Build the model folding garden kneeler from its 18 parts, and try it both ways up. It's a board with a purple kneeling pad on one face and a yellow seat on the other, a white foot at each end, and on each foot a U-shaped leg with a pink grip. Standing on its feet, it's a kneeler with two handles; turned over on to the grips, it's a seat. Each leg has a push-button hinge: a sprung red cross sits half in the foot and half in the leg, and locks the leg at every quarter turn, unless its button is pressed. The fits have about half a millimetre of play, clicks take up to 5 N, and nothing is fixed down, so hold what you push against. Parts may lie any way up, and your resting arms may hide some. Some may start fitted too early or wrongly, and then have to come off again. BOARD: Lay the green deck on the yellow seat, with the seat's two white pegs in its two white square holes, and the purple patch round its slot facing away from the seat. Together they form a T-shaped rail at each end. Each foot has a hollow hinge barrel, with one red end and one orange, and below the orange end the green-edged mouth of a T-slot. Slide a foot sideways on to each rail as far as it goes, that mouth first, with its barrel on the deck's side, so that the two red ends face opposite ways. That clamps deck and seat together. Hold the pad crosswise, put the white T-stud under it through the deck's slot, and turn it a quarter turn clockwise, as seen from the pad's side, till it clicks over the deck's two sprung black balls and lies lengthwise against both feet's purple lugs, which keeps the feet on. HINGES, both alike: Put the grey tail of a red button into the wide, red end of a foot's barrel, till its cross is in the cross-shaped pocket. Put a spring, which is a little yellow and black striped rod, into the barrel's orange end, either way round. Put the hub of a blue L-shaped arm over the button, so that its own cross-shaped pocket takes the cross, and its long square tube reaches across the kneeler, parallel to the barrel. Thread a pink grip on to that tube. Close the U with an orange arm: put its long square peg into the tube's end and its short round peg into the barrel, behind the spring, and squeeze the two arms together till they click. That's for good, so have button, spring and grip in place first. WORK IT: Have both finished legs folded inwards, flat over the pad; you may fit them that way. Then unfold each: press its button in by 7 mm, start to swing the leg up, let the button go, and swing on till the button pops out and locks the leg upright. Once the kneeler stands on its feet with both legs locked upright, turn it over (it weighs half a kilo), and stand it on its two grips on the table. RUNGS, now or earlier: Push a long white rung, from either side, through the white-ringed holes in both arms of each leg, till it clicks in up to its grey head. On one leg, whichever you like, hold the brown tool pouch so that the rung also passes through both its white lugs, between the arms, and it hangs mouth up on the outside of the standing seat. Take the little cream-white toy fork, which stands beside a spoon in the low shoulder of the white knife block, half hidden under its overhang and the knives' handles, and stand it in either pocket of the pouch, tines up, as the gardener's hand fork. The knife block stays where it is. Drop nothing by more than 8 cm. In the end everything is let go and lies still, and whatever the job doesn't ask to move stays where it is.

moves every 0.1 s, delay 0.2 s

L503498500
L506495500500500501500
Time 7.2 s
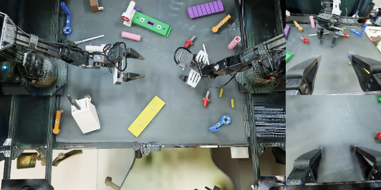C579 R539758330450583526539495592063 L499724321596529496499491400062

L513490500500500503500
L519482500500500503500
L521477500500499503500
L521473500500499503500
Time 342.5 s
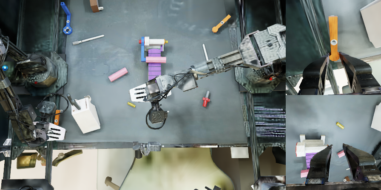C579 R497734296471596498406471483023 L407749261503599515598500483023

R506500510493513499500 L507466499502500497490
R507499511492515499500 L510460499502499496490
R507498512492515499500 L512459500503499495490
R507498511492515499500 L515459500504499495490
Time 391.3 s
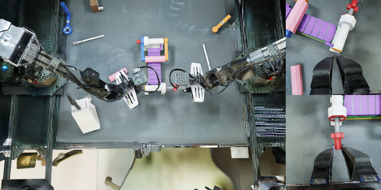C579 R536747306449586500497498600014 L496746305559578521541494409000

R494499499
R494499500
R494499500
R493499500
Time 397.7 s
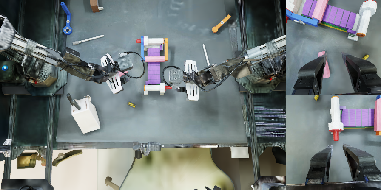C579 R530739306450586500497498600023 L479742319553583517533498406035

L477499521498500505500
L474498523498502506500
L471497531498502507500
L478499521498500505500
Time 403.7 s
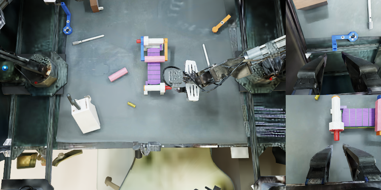C579 R530739305450586500497498600023 L409730398502600499498499400035

L503512498
L504510499
L504509499
L503507499
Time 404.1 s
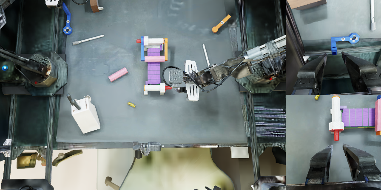C579 R530739305450586500497498600023 L409735397502600499498499400035

L503507498
L502508499
L503507499
L503504500
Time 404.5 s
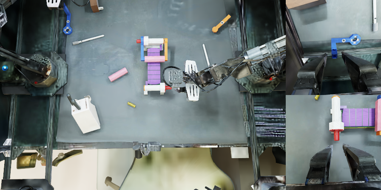C579 R530739305450586500497498600023 L409738397502600499498500400035

L503503499
L503501498
L502501499
L502500499500501500465
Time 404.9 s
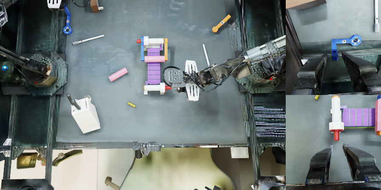C579 R530739305450586500497498600023 L409739397502600499498500400035

L503500499500501500465
L503500499500501500480
L502500500500501500488
L501500500500500500488
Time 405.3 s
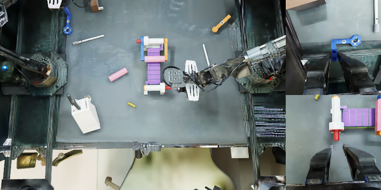C579 R530739305450586500497498600023 L409739397502600499498499400013

L500500500500500500488
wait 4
R499496502502497500511 L500493500
R498492504504495499511 L500487500
R496483509507490498507 L508477496499501496490
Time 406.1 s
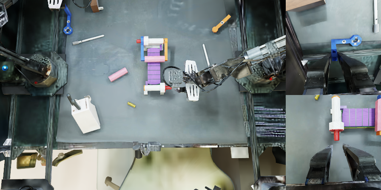C579 R530739305450587500496498600025 L410739397502600499497499400013

R493474514509487498500 L517468494499501491490
R491470517509488499500 L528469490498501487490
R491471518508490500500 L534474487497502485490
R491473516507491500500 L537479485496502485490
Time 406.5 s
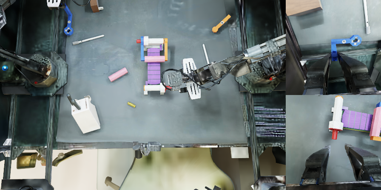C579 R530736308454589501480488597033 L413734394507600495497496400013

R491474517507491500500 L538479485497502485490
R491474517507491500500 L538480484497502486490
R491473517506492500500 L539480483497502486490
R493479514504495500500 L529484489499502489490
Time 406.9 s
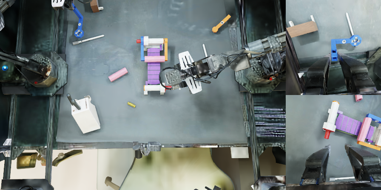C579 R529730313456590504466480592033 L425729389523597489495490401013

R493478515504495501500 L529485488499501490490
R492477516506493501500 L533484486498501489490
R492474518507491500500 L539483483497501488490
R493478515505494501500 L530486487498501491490
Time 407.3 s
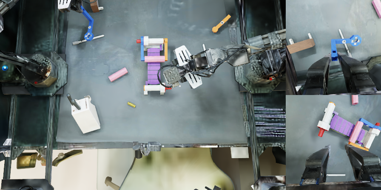C579 R527725317458591505456474586034 L435726384534593485491487401013

R493480515504495501500 L529486488499500490490
R493479516505493500500 L533485487499500489490
R492477518507492500500 L538485483498500488490
R493482514505495500500 L529488486498501491490
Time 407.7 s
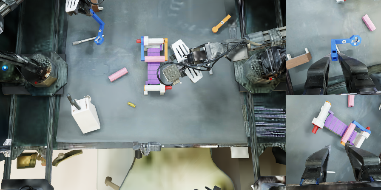C579 R525720321459591507446469578034 L446723379544588481488485402013

R494485514505494499500 L529489485497501491490
R493485516506492499500 L532489484496500490490
R492484518507491499500 L538489482496500489490
R493487515505495500500 L529492485497500491490
